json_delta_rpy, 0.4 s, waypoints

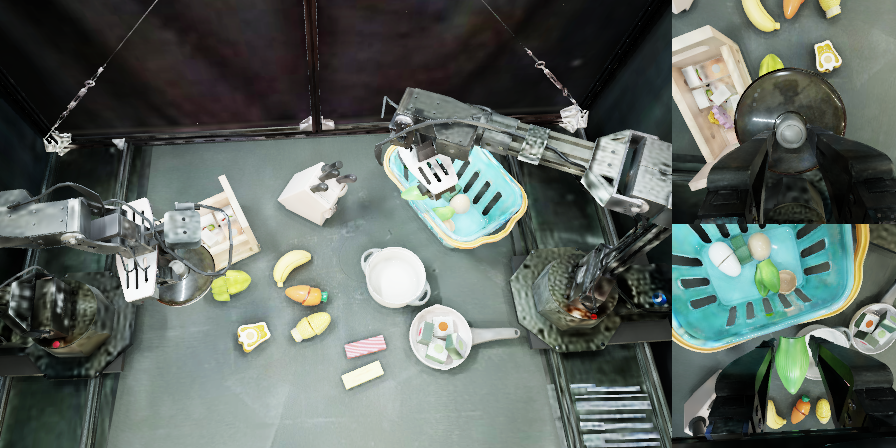R 165 -191 198, -4 -28 -96, -94 -32 13, 29. L 33 238 207, 5 -30 -95, -99 -14 -1, 26. Camera -252 -10 973, 42 -2 -91, -5 -100 0

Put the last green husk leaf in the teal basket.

{"right": {"position": {"x": 48.3, "y": -72.8, "z": -67.0}, "rotation": {"roll": 10.3, "pitch": -0.5, "yaw": 32.4}, "grip": 0.29}, "left": {"position": {"x": 0.0, "y": 0.0, "z": -0.1}, "rotation": {"roll": 0.1, "pitch": 0.0, "yaw": 0.0}, "grip": 0.36}}
